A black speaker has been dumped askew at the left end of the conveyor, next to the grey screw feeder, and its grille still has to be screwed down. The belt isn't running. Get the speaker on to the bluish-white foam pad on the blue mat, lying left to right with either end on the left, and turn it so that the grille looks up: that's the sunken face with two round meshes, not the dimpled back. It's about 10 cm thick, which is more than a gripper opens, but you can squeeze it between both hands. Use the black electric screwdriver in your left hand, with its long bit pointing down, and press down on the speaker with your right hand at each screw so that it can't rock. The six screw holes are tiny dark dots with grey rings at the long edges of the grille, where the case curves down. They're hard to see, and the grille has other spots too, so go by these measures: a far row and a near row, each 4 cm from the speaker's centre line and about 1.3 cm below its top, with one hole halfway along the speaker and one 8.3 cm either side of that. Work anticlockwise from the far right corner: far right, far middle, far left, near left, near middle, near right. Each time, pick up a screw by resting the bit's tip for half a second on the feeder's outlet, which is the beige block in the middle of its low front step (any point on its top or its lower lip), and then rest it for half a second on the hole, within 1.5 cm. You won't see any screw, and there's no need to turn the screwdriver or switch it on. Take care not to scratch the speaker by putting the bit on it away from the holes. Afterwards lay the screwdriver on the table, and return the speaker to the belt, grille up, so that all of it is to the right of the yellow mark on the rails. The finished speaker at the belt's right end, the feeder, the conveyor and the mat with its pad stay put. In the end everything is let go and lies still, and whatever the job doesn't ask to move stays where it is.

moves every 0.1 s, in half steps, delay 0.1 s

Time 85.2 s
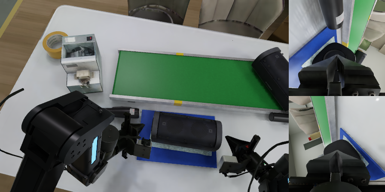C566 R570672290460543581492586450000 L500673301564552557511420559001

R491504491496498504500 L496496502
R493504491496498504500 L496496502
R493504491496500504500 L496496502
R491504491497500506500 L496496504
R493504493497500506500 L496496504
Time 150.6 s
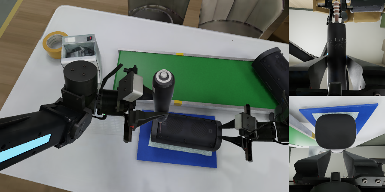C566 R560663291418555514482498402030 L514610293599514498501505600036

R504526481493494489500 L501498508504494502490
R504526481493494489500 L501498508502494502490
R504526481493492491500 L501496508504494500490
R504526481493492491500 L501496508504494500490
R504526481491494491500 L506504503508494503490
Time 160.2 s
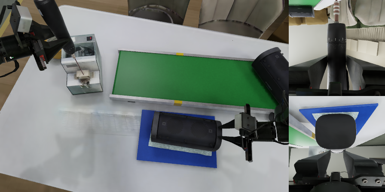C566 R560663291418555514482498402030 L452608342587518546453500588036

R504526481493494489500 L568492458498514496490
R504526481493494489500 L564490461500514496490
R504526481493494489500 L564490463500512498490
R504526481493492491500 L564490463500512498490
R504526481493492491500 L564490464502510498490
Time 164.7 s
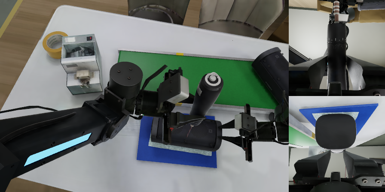C566 R560663291418556514482499402030 L535610290599514492507507600036

R504526481493494489500 L501494510504496500490
R504526481493494491500 L501494510504496500490
R504526481493492491500 L501492510506496497490
R504526481491494491500 L501492510506496497490
R504526481491494491500 L501490512506496497490
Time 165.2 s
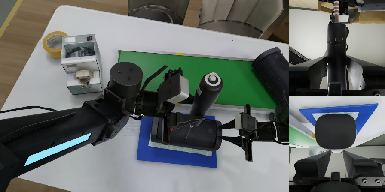C566 R560663291418556514482498402030 L535610290599515492507508599036

R504526481493494489500 L501492510506496497490
R504526481493494489500 L501492510506496497490
R504526481493494489500 L506500503510498499490
R504526481493494489500 L512510497514498500490
R504526481493494489500 L515516492516500502490
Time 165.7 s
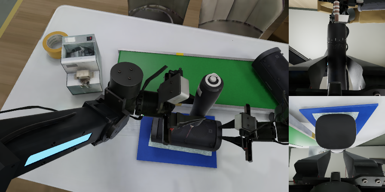C566 R560663291418556514482499402030 L535610290599515492507506600036

R504526481493492491500 L515520492519500504490
R504526481491492491500 L508520497513498505490
R504526481491494491500 L504524502507496505490
R504526479493494489500 L501522506503496506490
R504526481493494489500 L499518508501494506490
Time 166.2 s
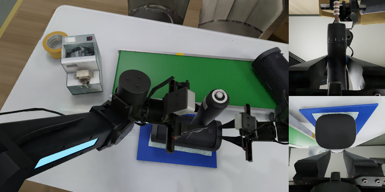C566 R560663291418555514482498402030 L537615287598519490510500600036

R504526481493494489500 L499512508500494504490
R504526481491494489500 L499516508501494506490
R504526481493494489500 L497518508499494506490
R504526481493494489500 L497520508499494506490
R504526481493494489500 L497516508499494506490
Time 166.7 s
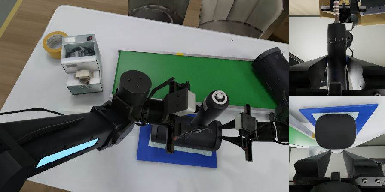C566 R560663291418556514482499402030 L537616286598519490510500599036

R504526481491494491500 L499514508500494504490
R504526481491494491500 L498494514502494500490
R504526481491494491500 L498474518503494494490
R504526481493494489500 L485452526503492494490
R504526481493494489500 L473430531506490495490
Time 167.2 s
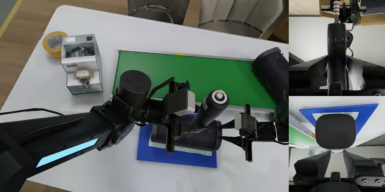C566 R560663291418556514482499402030 L537616286598519490510501599036

R504526481493494489500 L456438537507490495490
R504526481493492491500 L444462541506488497490
R504526481493492491500 L436488541502488498490
R504526481491494489500 L432494542502488498490
R504526481491494489500 L434492540504488498490
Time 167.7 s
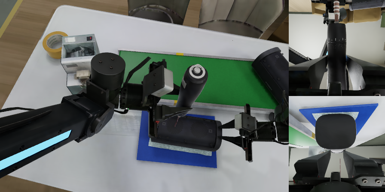C566 R560663291418555514482498402030 L525607296599517499501500600036

R504526481493494489500 L434490540506488497490
R504526481493494489500 L434492538506488497490
R504526481493494489500 L434494538504488500490
R504526481493494489500 L434494538504488500490
R504526481493494491500 L434492538506490499490
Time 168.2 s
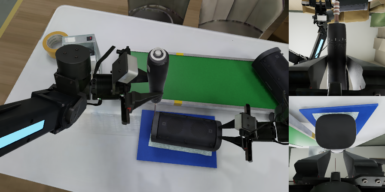C566 R560663291418556514482499402030 L509606305598516509491500600036

R504526481493492491500 L434494538506490497490
R504526481491494491500 L434494538504490498490
R504526481491494489500 L434492538504490498490
R504526481493494489500 L434494540504490500490
R504526481493494489500 L434498538502490500490
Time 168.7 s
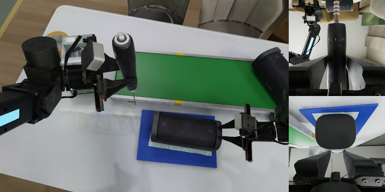C566 R560663291418555514482498402030 L493606314597514518481500598036

R504526481493494489500 L434498538502490500490
R504526481493494489500 L434498538502490498490
R504526481493492491500 L436498537502490498490
R504526481493492491500 L436496536502492498490
R504526481491494491500 L436496536502492500490
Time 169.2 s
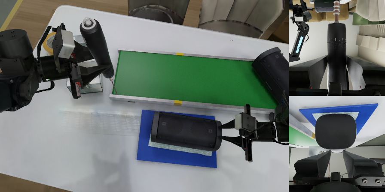C566 R560663291418556514482498402030 L478606323595513528472500596036

R504526481491494489500 L433498534502492498490
R504526481491494489500 L433500534500490498490
R504526481493494489500 L436498536500492498490
R504526481493494489500 L438496537502492498490
R504526481493494489500 L438498537502492498490
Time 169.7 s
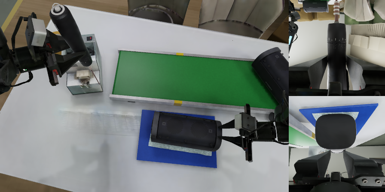C566 R560663291418556514482499402030 L462605332592513537463499593036

R504526481493494489500 L440498539500492498490
R504526481493494491500 L444496541500494498490
R504526481493492491500 L454498535500496498490
R504526481491494491500 L465498526500496498490
R504526481491494489500 L474504521
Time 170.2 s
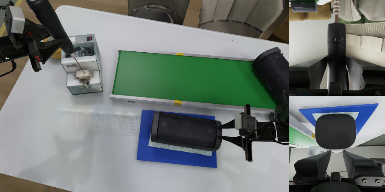C566 R560663291418556514482498402030 L449606342589512544456499590036

R504526481491494489500 L480506520500498500490
R504526481493494489500 L484508518
R504526481493494489500 L487506514500498500490
R504526481493494489500 L489502509
R504526481493494489500 L497506506500498502490
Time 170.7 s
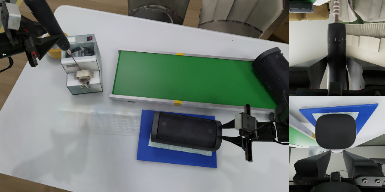C566 R560663291418556514482499402030 L445607346588512545454500589036

R504526481493494491500 L501508508500496504490
R504526481493492491500 L505514507
R504526481491492491500 L507516505498498504490
R504526481491494489500 L504512504
R504526481493494489500 L500508502
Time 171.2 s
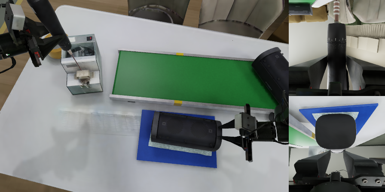C566 R560663291418555514482498402030 L446609347587514547453499588036

R504526481493494489500
R504526481493494489500
R504526481493494489500
R504526481493494489500
R504526481493494491500
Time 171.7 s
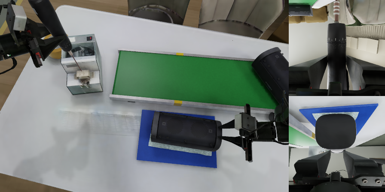C566 R560663291418556514482499402030 L446610347587515547453499588036

R504526481493494491500
R504526481491494491500
R504526481491494491500
R504526481491494491500
R504526481493494489500
R504526481493494489500
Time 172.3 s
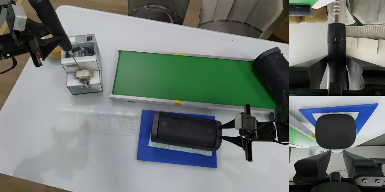C566 R560663291418555514482498402030 L446610348587515547453499588036

R504526481493494489500
R504526481493494491500
R504526481493494489500
R504526481491494489500 L504510502498498502490
R504526481491494491500 L511520505496498504490
R504526481493492491500 L510528503494498505490
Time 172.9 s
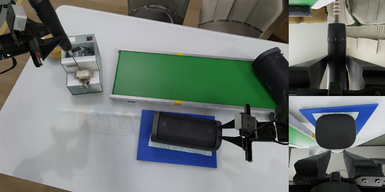C566 R560663291418556514482499402030 L446611348587516548452499588036

R504526481493492489500 L510530501490498503490
R504526481493494489500 L504522500492496503490
R504526481493494489500 L502518500494496503490
R504526481493494489500 L502520500494496501490
R504526481493494489500 L502522500492496503490
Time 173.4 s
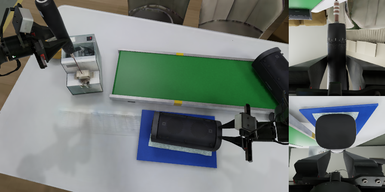C566 R560663291418556514482499402030 L447614348586519548451500587036

R504526481493494491500 L500524500492496503490
R504526481493494491500 L500526500490496503490
R504526481491494491500 L500524500492496501490
R504526481491494491500 L500520500492496501490
R504526481491494489500 L498502498498498500490
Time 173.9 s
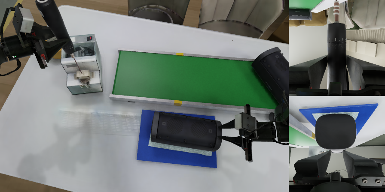C566 R560663291418556514482498402030 L447614348586519548451500587036

R504526481493494489500 L498484496504502498490
R504526481493494489500 L512468479502504498490
R504526481493492489500 L528450461502508498490
R504526481493492491500 L547452450502514496490
R504526481491494491500 L563466451502518496490
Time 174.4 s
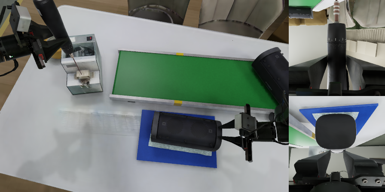C566 R560663291418556514482499402030 L449609345586519547452500588036

R504526481491494489500 L573486451500522496490
R504526481493494489500 L571490454500522496490
R504526481493494489500 L571490454502522496490
R504526481493494489500 L571490454502522496490
R504526481493494491500 L571490454502522496490
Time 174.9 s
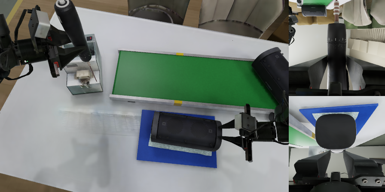C566 R560663291418556514482499402030 L464607336592518535465501594036

R504526481493494491500 L571488454502522496490
R504526481493494491500 L571488454504522496490
R504526481491494489500 L571488454504522496490
R504526481491494491500 L571488456501522494490
R504526481491494491500 L569488456499522494490
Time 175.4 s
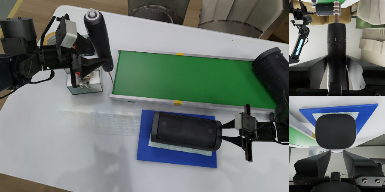C566 R560663291418556514482499402030 L480607327596517521479500598036

R504526481493494489500 L569488454500522496490
R504526481493494489500 L569488452500522496490
R504526481493494489500 L569490452500522496490
R504526481493494491500 L567492454500520496490
R504526481493494491500 L565492456500520496490
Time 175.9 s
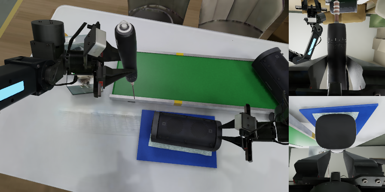C566 R560663291418556514482499402030 L495606319598516508492501600036

R504526481491494491500 L566492458500520496490
R504526481491494491500 L566494458500520496490
R504526481491494489500 L568494460500518496490
R504526481493494489500 L568494460500518496490
R504526481493494489500 L568494462500518498490
